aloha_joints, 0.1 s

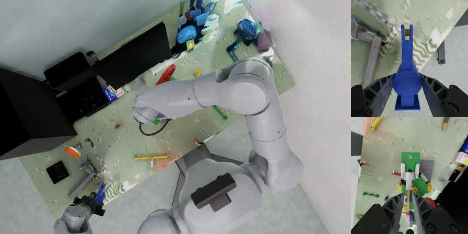R joints 34 -88 -41 -98 64 41 46, 349 15 219, 4 -12 -99, 92 39 -1, 14. L joints 11 29 24 -111 -10 23 -54, 128 502 98, 1 0 -100, -81 -59 0, 46. Camera 247 5 1154, 4 -2 -100, -50 -87 0
[0.186, 0.502, 0.412, -1.935, -0.168, 0.408, -0.936, 0.56, 0.588, -1.535, -0.724, -1.706, 1.110, 0.713, 0.807, 0.16]

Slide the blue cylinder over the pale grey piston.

[0.222, 0.480, 0.372, -1.940, -0.206, 0.366, -0.937, 0.00, 0.588, -1.535, -0.724, -1.706, 1.110, 0.713, 0.807, 0.15]
